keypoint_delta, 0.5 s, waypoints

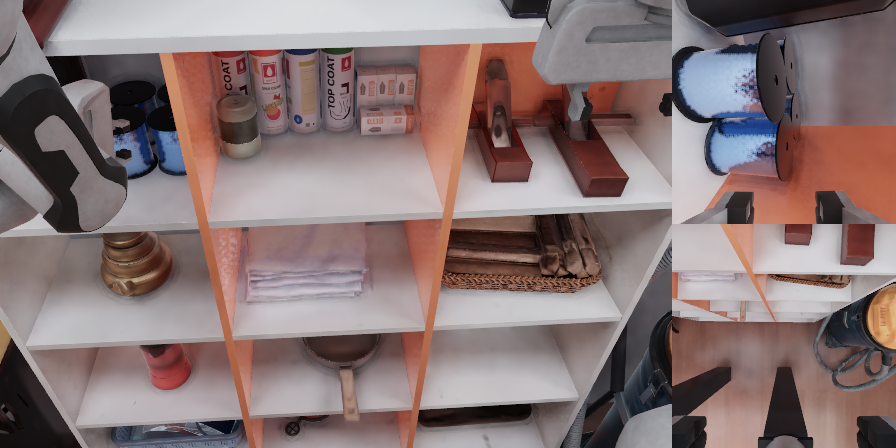R 281 287 485, 0 100 1, 100 -1 7, 78. L -324 481 717, 36 26 89, 11 -96 24, 33. Camera 907, 0 67 74, 100 1 0

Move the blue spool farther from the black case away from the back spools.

L500507506496505499497496501
